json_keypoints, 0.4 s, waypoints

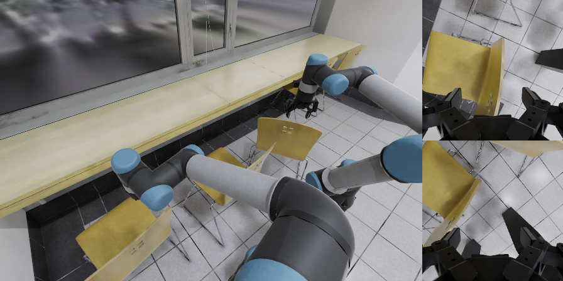R 329 -299 324, 2 -1 -100, -67 -74 0, 85. L 417 494 225, 12 -5 -99, -91 -41 -9, 85. Camera -70 564 941, 58 -46 -68, -62 -78 0
{"right": {"points": [326.9, -297.3, 443.5, 364.7, -260.2, 323.7, 294.1, -337.9, 323.4]}, "left": {"points": [402.6, 500.4, 344.0, 369.1, 472.5, 220.5, 464.3, 515.7, 229.5]}}

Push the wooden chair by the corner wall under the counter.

{"right": {"points": [326.9, -297.3, 443.4, 364.6, -260.2, 323.6, 294.1, -337.9, 323.3]}, "left": {"points": [367.0, 643.4, 282.3, 341.8, 631.2, 154.4, 442.8, 650.3, 175.7]}}
